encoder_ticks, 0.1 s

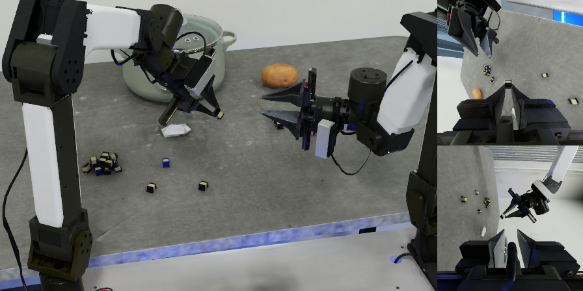R joints 17 90 16 76 -50 -91, 275 -83 161, 39 92 1, -1 -1 100, 27. L joints -32 94 72 -37 27 110, 302 15 148, 11 -63 -77, -47 64 -60, 12. Camera -756 208 748, 83 -16 -53, -19 -98 0
2243,3070,2229,2911,1475,1016,27,1680,3121,2871,1626,2357,3298,12

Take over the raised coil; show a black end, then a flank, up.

2243,3070,2229,2911,1475,1016,27,1705,3084,2769,1796,2459,3320,0
